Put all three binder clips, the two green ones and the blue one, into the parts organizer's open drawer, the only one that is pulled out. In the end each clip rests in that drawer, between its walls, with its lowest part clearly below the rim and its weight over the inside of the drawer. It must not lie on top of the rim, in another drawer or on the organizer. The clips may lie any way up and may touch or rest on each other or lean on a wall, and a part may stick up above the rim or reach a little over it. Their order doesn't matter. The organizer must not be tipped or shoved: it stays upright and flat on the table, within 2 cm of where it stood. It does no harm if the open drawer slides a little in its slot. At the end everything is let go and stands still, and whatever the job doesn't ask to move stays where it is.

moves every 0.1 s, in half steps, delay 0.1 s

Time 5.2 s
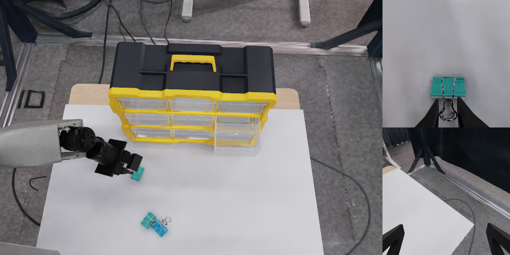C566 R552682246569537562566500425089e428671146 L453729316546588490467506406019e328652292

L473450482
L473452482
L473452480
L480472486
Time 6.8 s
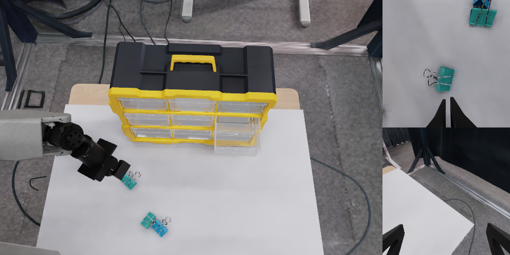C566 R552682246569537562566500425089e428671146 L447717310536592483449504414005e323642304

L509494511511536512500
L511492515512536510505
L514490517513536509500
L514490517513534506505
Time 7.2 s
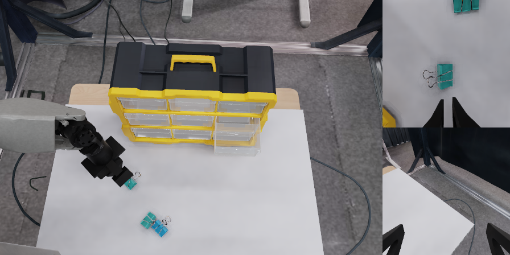C566 R552682246569537562566500425089e428671146 L447717310523596481428503430010e330639317

L514492514513534506500
L511494512515534507505
L512492510513536506500
L514492512515536504505
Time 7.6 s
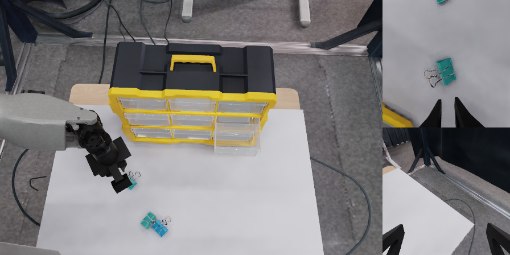C566 R552682246569537562566500425089e428671146 L448717311512598485413503451015e336638324

L514494512516534503500
L512494508515534504506
L512494505515534504500
L515492504516534500505
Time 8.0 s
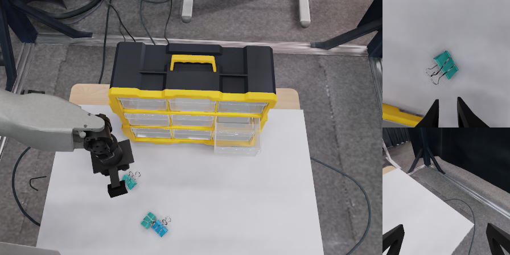C566 R552682246569537562566500425089e428671146 L449717313504600493403502475020e341638328

L515494504516536500500
L511494499514536502505
L513494500514536499500
L514492499514536499506
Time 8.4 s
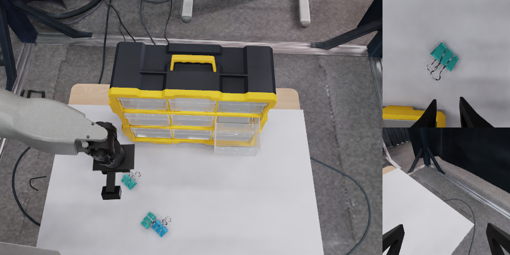C566 R552682246569537562566500425089e428671146 L449717314502600504400502500025e344638330

L511494499514534499500
L511494499515534497505
L511494499514536496500
L510496498514536496505
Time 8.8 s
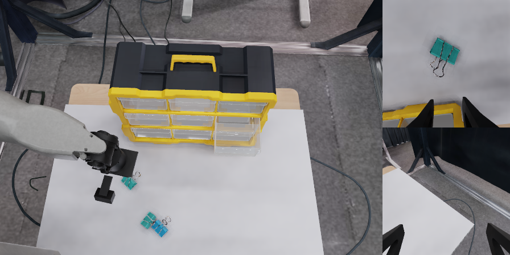C566 R552682246569537562566500425089e428671146 L451717314504599514403500525031e346638331

L511496499515534494500
L510494501514534493506
L507494501514536493500
L505496504514534493505
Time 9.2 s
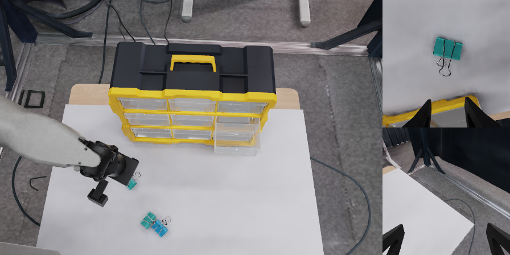C566 R552682246569537562566500425089e428671146 L453716313512597521413501549037e345637332

L506498502514532493500
L504506501510524495500
L503512500507518495500
L503510500503510497500
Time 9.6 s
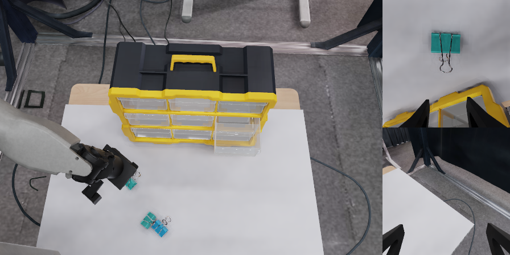C566 R552682246569537562566500425089e428671146 L454717314522594525424500565040e344634333

L499510502
L499512502
L501516498
L503516497500504500500
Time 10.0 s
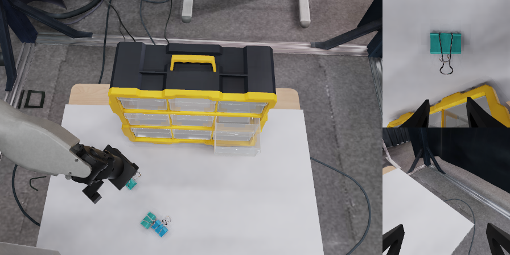C566 R552682246569537562566500425089e428671146 L454719315523594526426500567040e343634333

L500516497
L501510496
L502504494
L504500493
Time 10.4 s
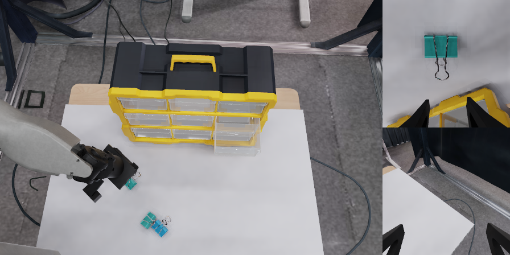C566 R552682246569537562566500425089e428671146 L454721315523594526426499568040e343634332

L502500494
L502500494
L502500494
hold
hold
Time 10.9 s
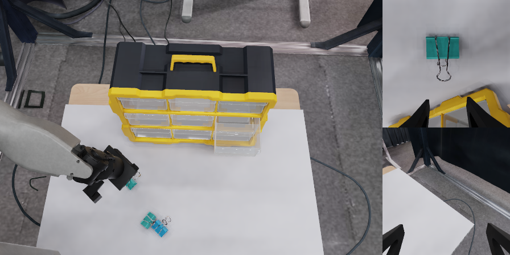C566 R552682246569537562566500425089e428671146 L454721315523594526427499568040e344635332

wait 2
L501516496503498500500
L504532493
L503540487
L499536492
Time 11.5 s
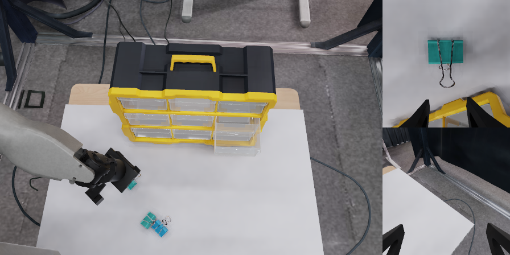C566 R552682246569537562566500425089e428671146 L455725314523593527427499568040e344637331

L500530500
L500530503
L500522500
L500512497
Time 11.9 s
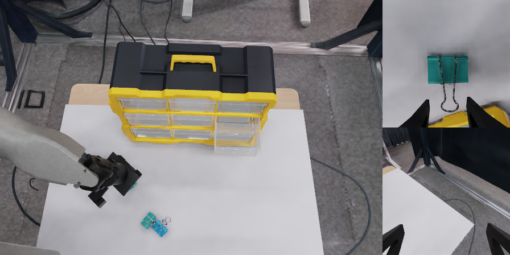C566 R552682246569537562566500425089e428671146 L455731314523593527427498568040e345640329

L500504500500500500461
L499504502500498500461
L499502502500498500476
L499502502500500500482
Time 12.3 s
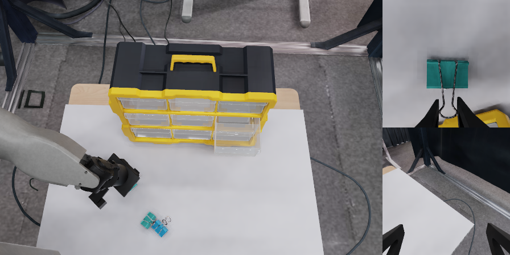C566 R552682246569537562566500425089e428671146 L455731313523593527427499568019e346641328

L500502500500500500482
L499502502500498500482
L499478502
L500456500
L501440498
L500436506
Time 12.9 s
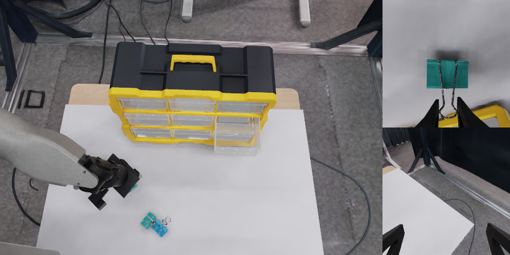C566 R552682246569537562566500425089e428671146 L455727312523594526426500567019e345640329

L496438507
L499438504
L500460503
L502482504
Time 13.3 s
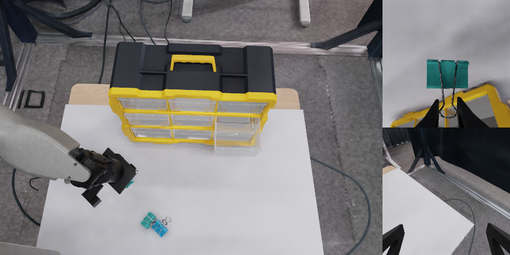C566 R552682246569537562566500425089e428671146 L455716312523594526426500567019e343636331

L500496503
L497498503
L497498503
hold
hold
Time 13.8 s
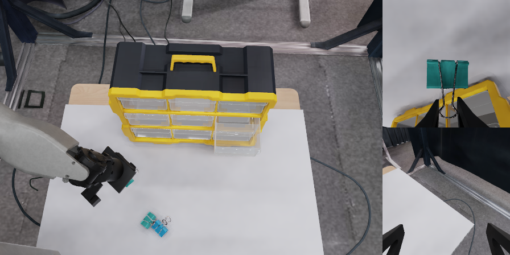C566 R552682246569537562566500425089e428671146 L455715312524594526426500567019e343635332

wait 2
L533468507500490497490
L566436512502482494490
L596414513503478487490
L603414499500478484490
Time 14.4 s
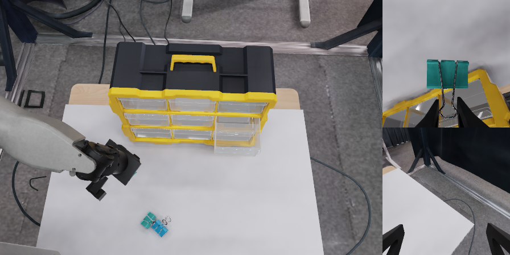C566 R552682246569537562566500425089e428671146 L460708316520593531420497560019e348638332

L591422498502478488490
L590422503502478488490
L594418504502476488490
L594418506502476488490
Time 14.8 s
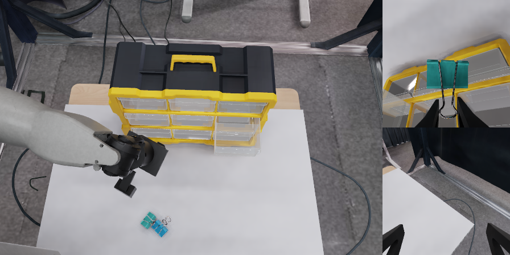C566 R552682246569537562566500425089e428671146 L477692318520591537411501546019e363648330

L597424506502478488490e612526504
L596430508503478490490e616514509
L593440511505480491490
L589452510503482490490
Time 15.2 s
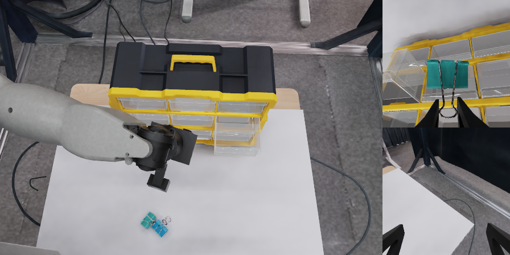C566 R552682246569537562566500425089e428671146 L493678321518589543405505531019e382652331

L574466505504484493490
L573474512504482495490e596414576
L589468531508478494490e613404574
L602466534509476492490e623398568
